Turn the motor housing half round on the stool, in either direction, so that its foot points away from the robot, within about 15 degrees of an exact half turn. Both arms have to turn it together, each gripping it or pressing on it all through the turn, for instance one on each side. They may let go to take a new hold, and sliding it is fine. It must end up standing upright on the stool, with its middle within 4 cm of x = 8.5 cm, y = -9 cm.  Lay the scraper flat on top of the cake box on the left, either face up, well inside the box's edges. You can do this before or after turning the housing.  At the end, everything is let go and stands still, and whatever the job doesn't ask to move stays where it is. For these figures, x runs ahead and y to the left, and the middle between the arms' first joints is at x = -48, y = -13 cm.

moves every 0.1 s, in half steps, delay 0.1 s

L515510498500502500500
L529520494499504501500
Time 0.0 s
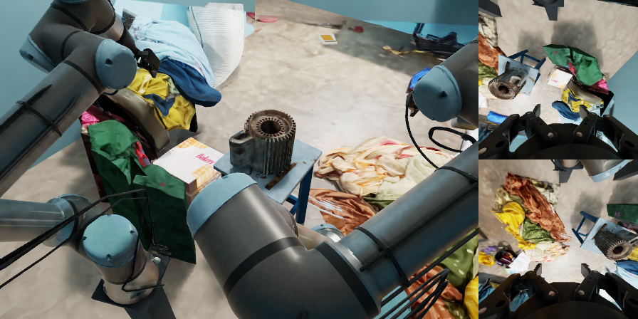C547 R614626398513588545403501526087 L436627443509588547402499521088

L559538488499508501495
L584554484497512500495
L609570479496514502491
L629582475496518502491
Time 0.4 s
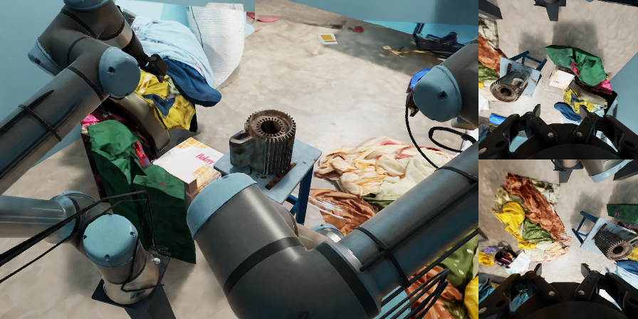C547 R614626398513588545403501526087 L442631442510588546403499524086

L640590472495518503490
L647596470495520503491
L650598470495520503490
L653600470495520503491
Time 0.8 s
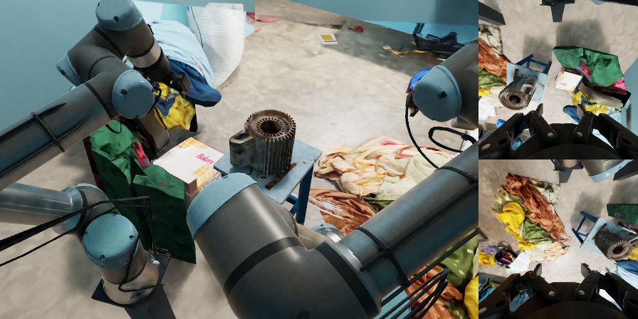C547 R614626398513588545403501526087 L458641439513589543405499531077

L653600470495520503491
L653600470495520503492
L653602470496522502491
L653602470496522502492
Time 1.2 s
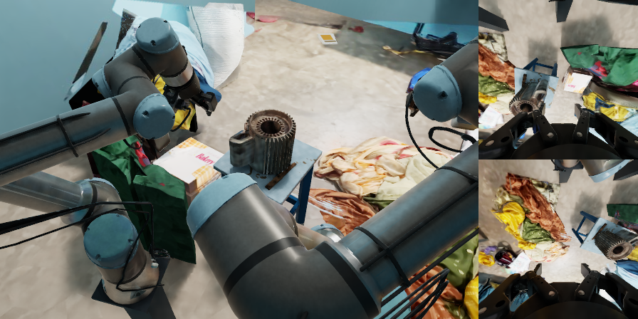C547 R614626398513588545403501526087 L476653435515590540408498539068

L651604469496522502491
L650608470495520503491
L644614470495520503491
L640620472493520502492
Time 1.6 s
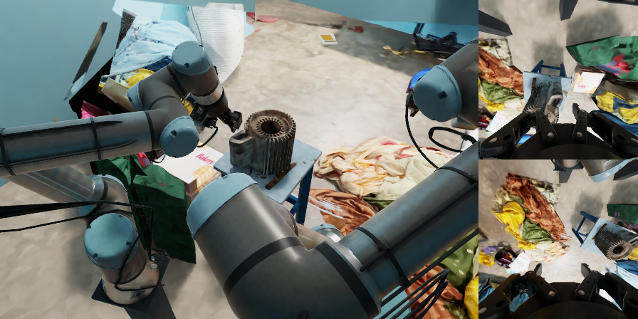C547 R614626398513588545403501526087 L495666432518591537412498547060

L632628472493520502490
L626634473493522502491
L616644475495522503490
L606650477495524503491
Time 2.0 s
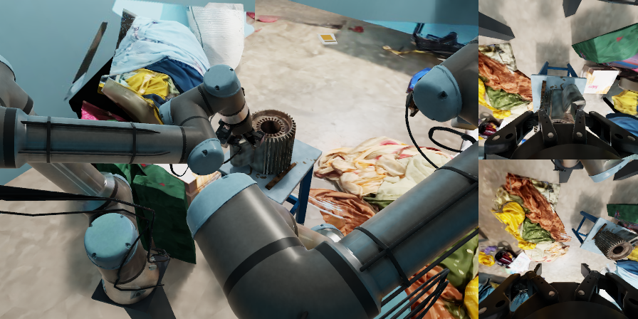C547 R614626398513588545403501526087 L511681429520592533416499555051

L591650479495522503491
L578648481495522503491
L561628485495518503494
L546610487496514502494
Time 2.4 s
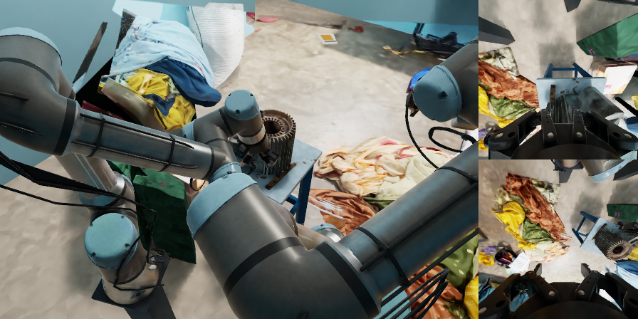C547 R614626398513588545403501526087 L523698427522593529422499562043

L531576493497510500500
L518548495497506500500
L510526498
L504514498
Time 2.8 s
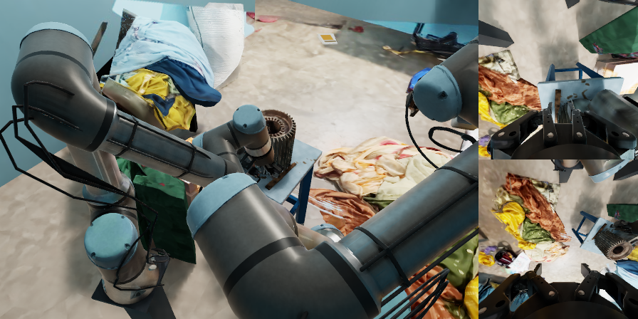C547 R614626398513588545403501526087 L527709426522594526425500566038

L501506499
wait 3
L504516504
L507532507
L513556512
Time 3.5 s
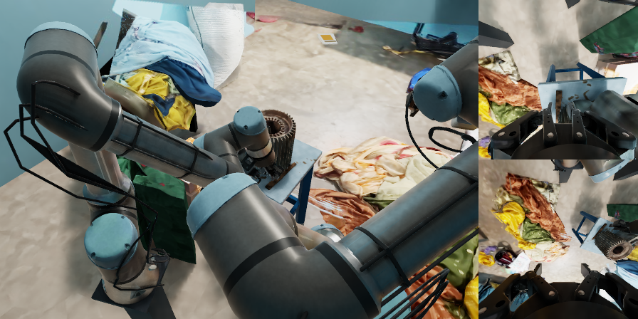C547 R614626398513588545403501526087 L527710426523594526425500566038

L518574516500502500500
L519578517
L518576519
L515566516
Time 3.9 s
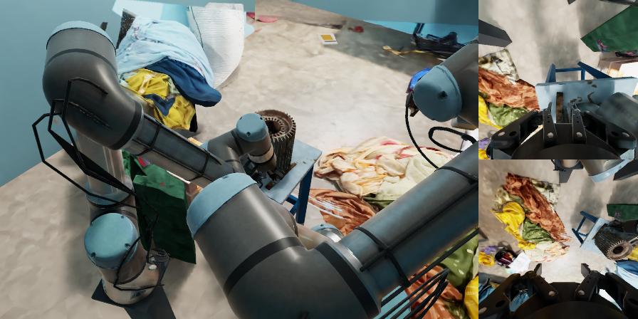C547 R614626398513588545403501526087 L529718427523594526425500567038

L514556515
L511540512
L510528509
L507518507
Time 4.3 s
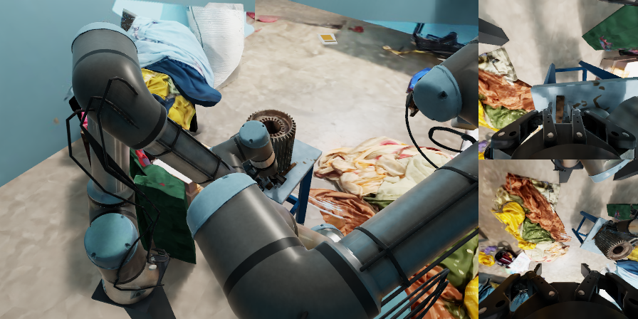C547 R614626398513588545403501526087 L531725429523594525426500567038

L504512504
L503506503
L501504501
hold
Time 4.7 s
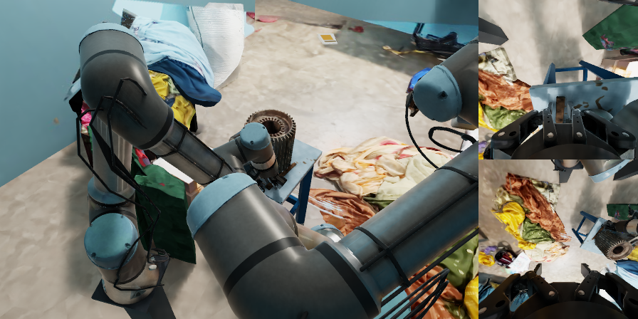C547 R614626398513588545403501526087 L531727429523594525426500567038

hold
hold
L501500501500500500462
L501500501500500500462
L501500501500500500462
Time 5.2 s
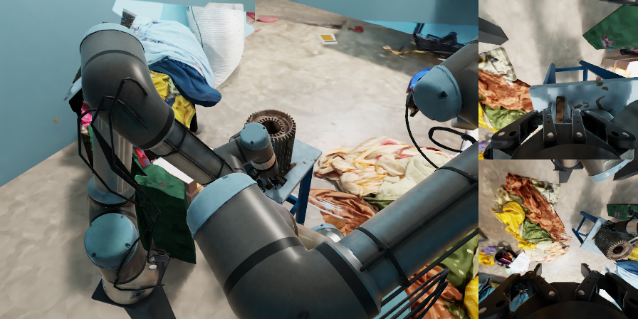C547 R614626398513588545403501526087 L531727429523594525426500567038

hold
L500498500500500500476
L500498500500500500481
L500498500500500500481
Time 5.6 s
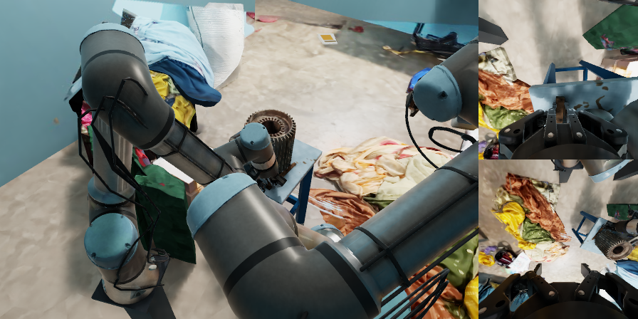C547 R614626398513588545403501526087 L531727430523594525426500567020

L500498500500500500481
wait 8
L503494497
L505490494
L511472491500504500490
L515458486500508500490
L515440486500516500490
L516428485500524500490
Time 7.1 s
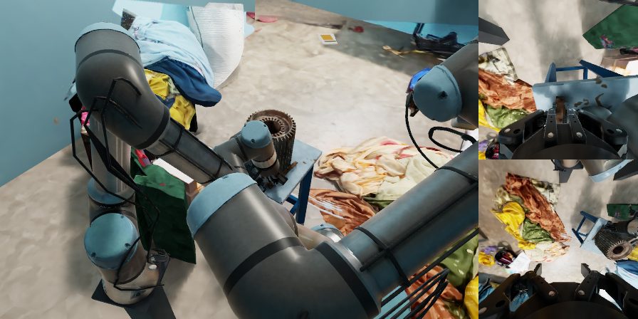C547 R614626398513588545403501526087 L532724429523594525426500568020

L512430487500526500490
L509436490500528500490
L505454494500520500490
L503470497500514500490
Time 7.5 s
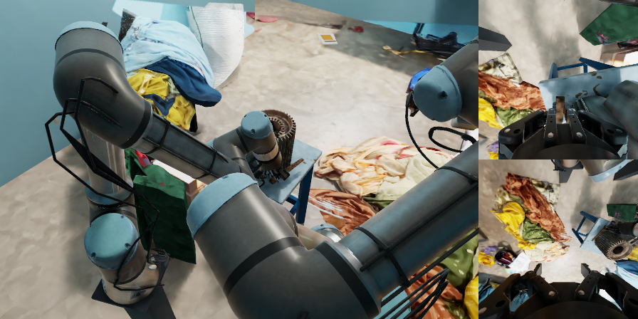C547 R614626398513588545403501526087 L534716427526594523434500575020

L501484499500508500490
L500492500
L499498499
hold
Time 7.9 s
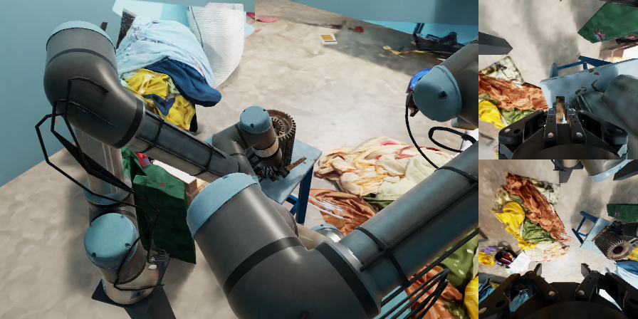C547 R614626398513588545403501526087 L534713427527594522437500578020

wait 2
L498482496
L497462495501504501490
L497424489501508501490
L498388485500512500490
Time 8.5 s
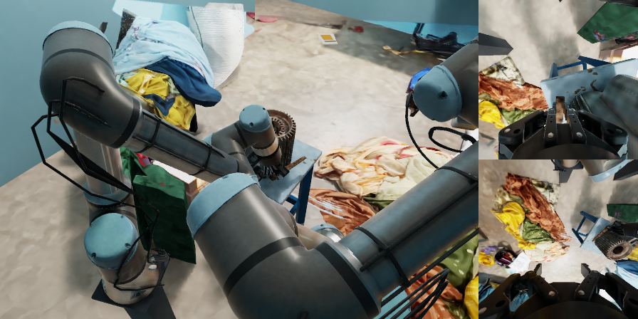C547 R614626398513588545403501526087 L534711427527594522438500578020

L496356480500516500490
L496334478500520500490
L484320488500522500490
L474314499500524500490
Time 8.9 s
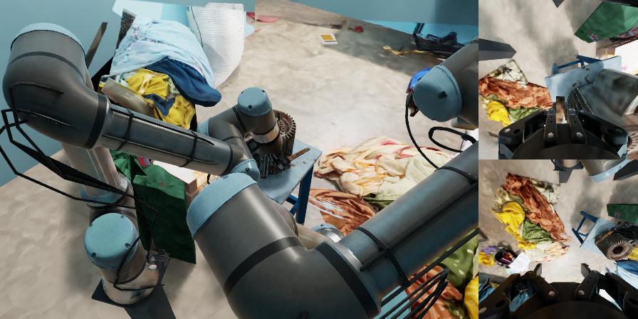C547 R614626398513588545403501526087 L534695425528594520442500582020

L457336524500540500490
L446358546500554500490
L432394571500572500490
L422422591500584500490
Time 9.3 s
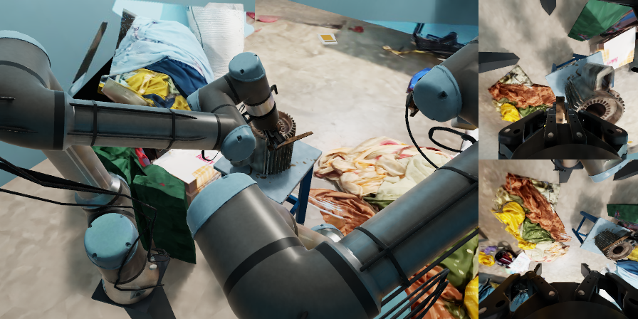C547 R614626398513588545403501526087 L529676427531594515456500590020

L410450613500590500490
L403470628500594500490
L396484638500596500490
L391492644499598499490
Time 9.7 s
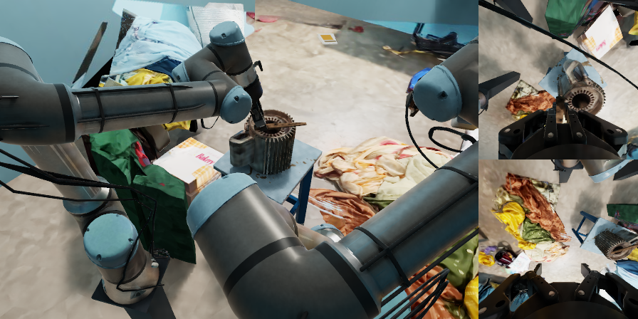C547 R614626398513588545403501526087 L519668439533594503491500600020

L388498647499598499490
L388502647499598499490
L389510645500598497490
L391518644500598497490
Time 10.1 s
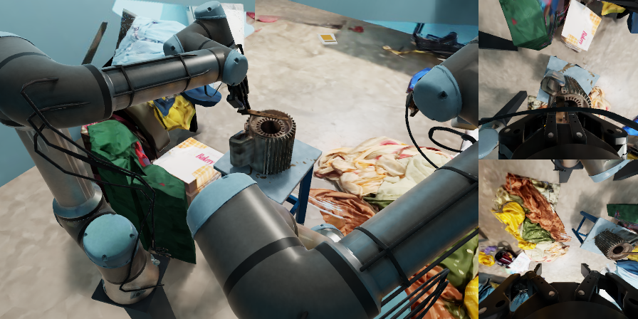C547 R614626398513588545403501526087 L506668457532594490532500595020

L393530638499598499490
L396542632499598499490
L398556626499598499490
L402568622499598499490
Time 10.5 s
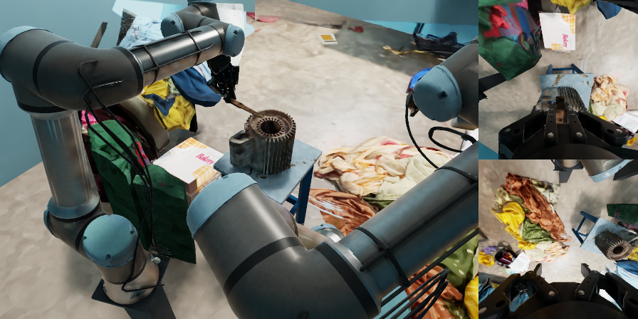C547 R614626398513588545403501526087 L494671474525594478567500574020

L406582615497598500490
L409594612497598500490
L413610604497600500490
L415622598499600501490
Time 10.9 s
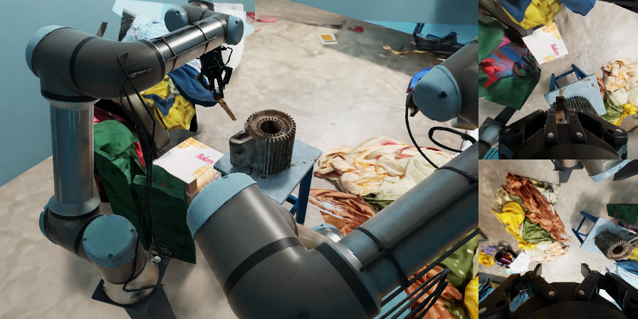C547 R614626398513588545403501526087 L482680488514594469591500541020

L419634594500600500490
L420644590500598500490
L424650585499598501490
L428656584499598501490
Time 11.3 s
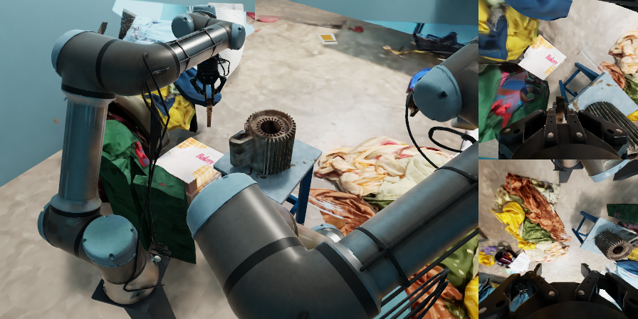C547 R614626398513588545403501526087 L473695500500594466600500501020

L435660576499598501490
L439662572499598501490
L444668563497586500490
L449672557497572500490
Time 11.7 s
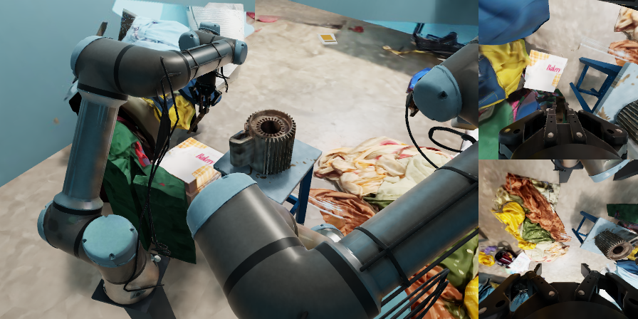C547 R614626398513588545403501526087 L465714509487594469592500461020

L456682546497550500490
L463688539499530501490
L472686529500516500490
L479682521500508500490
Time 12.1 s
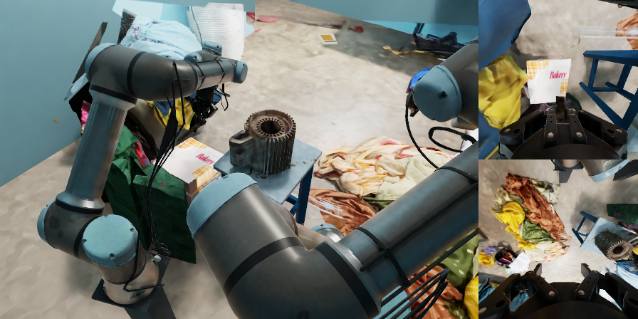C547 R614626398513588545403501526087 L460735516480594472580500440020

L485656514
L488632508
L492592503
L494560500
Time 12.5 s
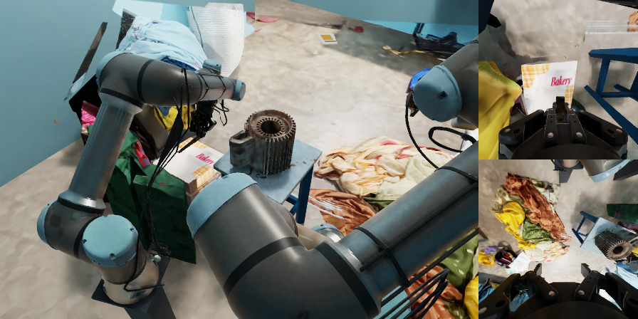C547 R614626398513588545403501526087 L458754518479594473579500438020

L496534499
L497518500
L499510499
hold
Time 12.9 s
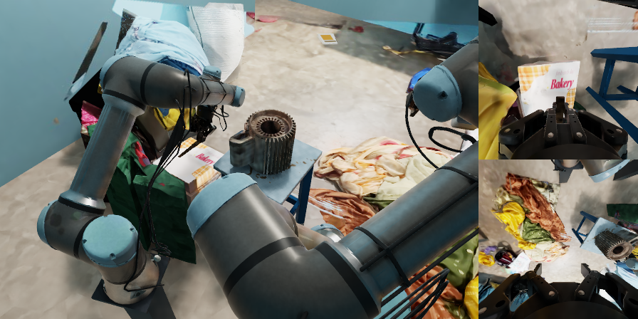C547 R614626398513588545403501526087 L457759518479594473578500438020

hold
L500494500
L500494500
L500492500
L500492500
L500494500
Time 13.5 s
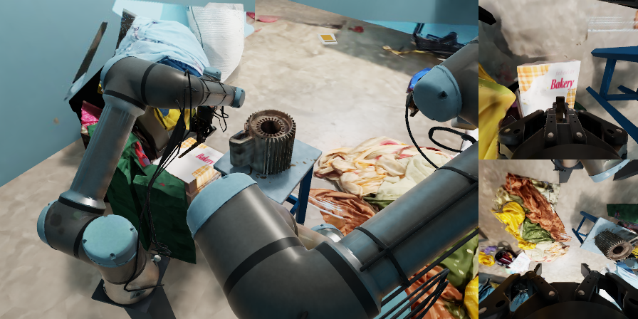C547 R614626398513588545403501526087 L457760518479594473578500438020

L501494501
L501494501
L501494501
L501494501
L501496501
hold
